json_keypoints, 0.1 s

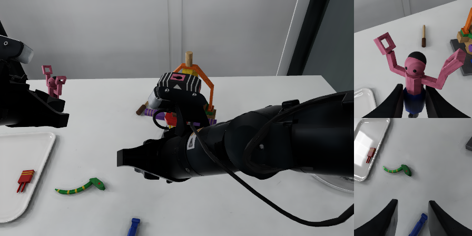R 255 25 157, 43 58 -69, 36 -82 -46, 29. L 341 202 218, 79 -22 -58, -34 -93 -11, 23. Camera -2 -21 470, 76 1 -65, 0 -100 -1
{"right": {"points": [203.2, -44.7, 240.5, 246.3, 44.6, 168.6, 263.8, 4.5, 146.1]}, "left": {"points": [246.1, 227.6, 287.6, 333.4, 181.7, 216.0, 347.9, 221.8, 220.9]}}

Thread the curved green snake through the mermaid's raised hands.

{"right": {"points": [207.7, -27.8, 217.4, 254.7, 62.2, 148.7, 277.8, 22.3, 130.2]}, "left": {"points": [212.0, 228.8, 294.4, 296.0, 183.6, 221.0, 303.3, 202.2, 220.6]}}
